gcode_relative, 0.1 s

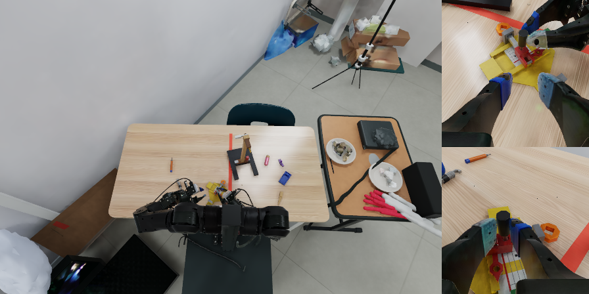R 233 58 56, 70 69 -17, 71 -71 3, 12. L 205 134 84, 37 -78 -51, -90 -43 0, 25. Camera -160 24 1328, 46 2 -89, 4 -100 0

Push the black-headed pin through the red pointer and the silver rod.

T1 G91 G1 X-0.2 Y-0.3 Z-1.5 A0.0 B0.0 C0.0 S0.0
T2 G91 G1 X0.0 Y0.0 Z0.0 A0.0 B0.0 C0.0 S23.7
